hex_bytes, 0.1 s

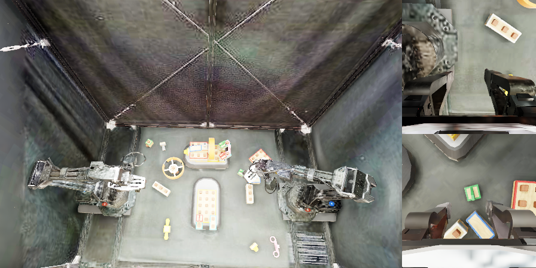R 235 1128 342, -27 95 17, 73 9 68, 52. L -310 1028 226, 0 100 0, 100 0 -3, 45. Camera 1228, 0 90 44, 100 0 0

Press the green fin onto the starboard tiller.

81080D8247FD80F72A00280080080080080080023F
